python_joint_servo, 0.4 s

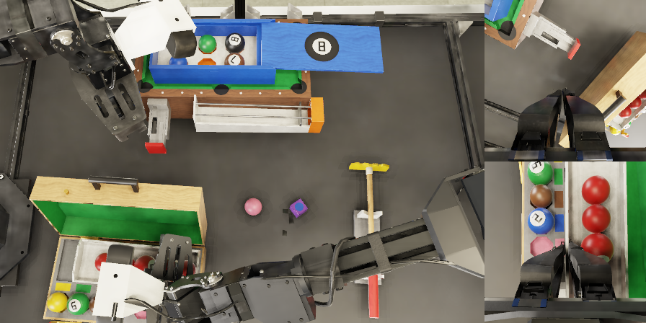R joints 15 39 -18 -26 39 35, -101 152 85, 12 61 -79, 99 -11 7, 3. L joints 20 -7 9 1 86 -8, 121 161 226, 1 -3 -100, -87 -49 0, 0. Camera -144 -2 782, 33 0 -95, -1 -100 -1
right.servo_j([0.259, 0.672, -0.309, -0.446, 0.672, 0.606])
right.gripper.move(0.003)
left.servo_j([0.348, -0.115, 0.162, 0.013, 1.494, -0.148])
left.gripper.move(0.000)

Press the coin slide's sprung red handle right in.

right.servo_j([0.226, 0.843, -0.595, -0.416, 0.758, 0.511])
right.gripper.move(0.000)
left.servo_j([0.344, -0.115, 0.162, 0.013, 1.494, -0.148])
